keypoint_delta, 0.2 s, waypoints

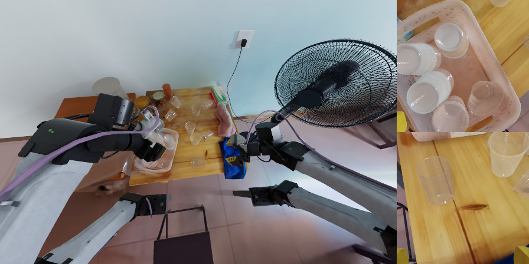R 160 508 163, -79 61 10, 19 9 98, 72. L -164 406 162, 22 92 33, 81 1 -58, 86. Camera 638, 3 89 46, 100 -3 0

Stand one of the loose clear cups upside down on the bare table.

R460532505503482467459467462 L450468488500491559458495496
